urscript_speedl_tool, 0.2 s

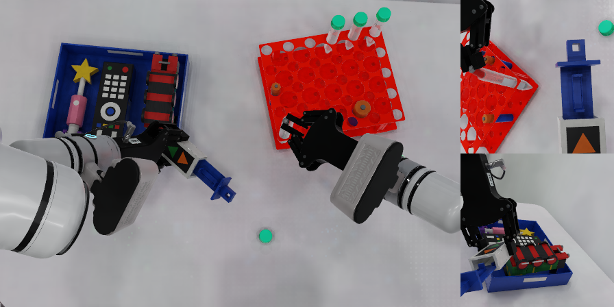R 87 795 265, -64 51 57, 47 -33 82, 9. L -85 829 239, 53 79 31, -48 58 -66, 38. Camera 932, 0 96 27, 100 0 0

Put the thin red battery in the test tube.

speedl(in_tool([-0.024, 0.007, 0.006, 0.40, 0.00, 0.67]), a=5) # right
rq_move(255) # right
speedl(in_tool([0.000, 0.000, 0.000, 0.00, 0.00, 0.00]), a=5) # left
rq_move(255) # left
